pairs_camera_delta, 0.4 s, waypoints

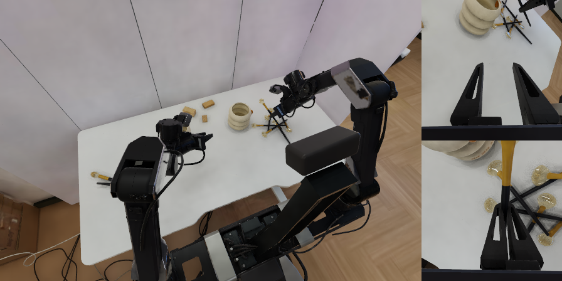R 273 -111 916, -44 33 84, 71 -44 55, 7. L -16 -20 761, 66 -31 69, 74 12 -66, 36. Camera 802, 0 -55 -83

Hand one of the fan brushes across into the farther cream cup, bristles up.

R: position x=-72 y=+47 z=-62 rotation rx=+0.9 ry=-6.2 rz=+14.2 grip=-7 | L: position x=+91 y=-42 z=+34 rotation rx=-9.4 ry=+21.1 rz=+4.7 grip=-1
